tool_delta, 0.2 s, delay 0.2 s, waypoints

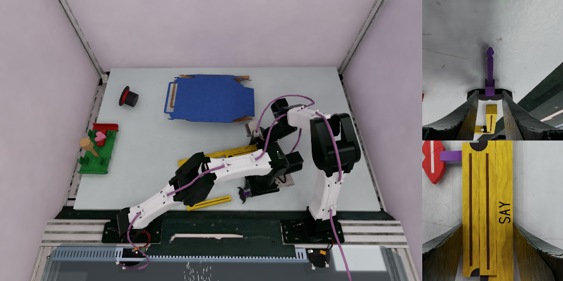R 142 920 472, -76 62 -17, -21 2 98, 55. L 115 919 303, -7 100 -3, 23 -2 -97, 27. Camera 941, -2 87 49, 100 3 0

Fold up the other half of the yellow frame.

R500500500500500500459 L487498461502500501503
